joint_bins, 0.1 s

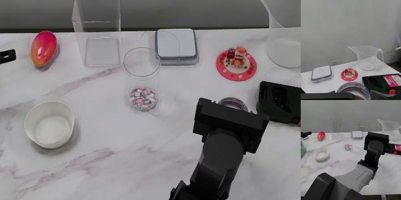R joints -52 68 28 40 -13 0, 268 -281 191, 78 -63 -1, -63 -78 0, 66. Camera -71 8 813, 55 -20 -81, -34 -94 0

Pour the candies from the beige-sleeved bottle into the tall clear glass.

127 128 128 128 126 128 217
